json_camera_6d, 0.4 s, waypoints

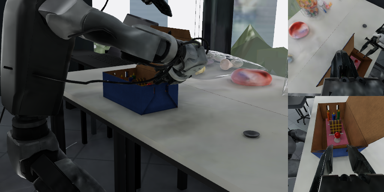R 46 -42 1018, -41 27 87, 88 -13 45, 29. L 75 -246 1117, 65 76 -5, -36 25 -90, 0. Camera 326, 0 -96 -27
{"right": {"position": [0.046, -0.042, 1.018], "rotation": [-0.238, -0.953, 0.186, 0.882, -0.132, 0.453], "gripper": 0.029}, "left": {"position": [0.075, -0.246, 1.117], "rotation": [0.668, -0.604, -0.435, -0.358, 0.251, -0.899], "gripper": 0.000}}

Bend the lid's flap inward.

{"right": {"position": [0.043, -0.034, 1.018], "rotation": [-0.224, -0.953, 0.205, 0.882, -0.109, 0.458], "gripper": 0.028}, "left": {"position": [0.107, -0.215, 1.142], "rotation": [0.666, -0.623, -0.411, -0.315, 0.265, -0.911], "gripper": 0.000}}
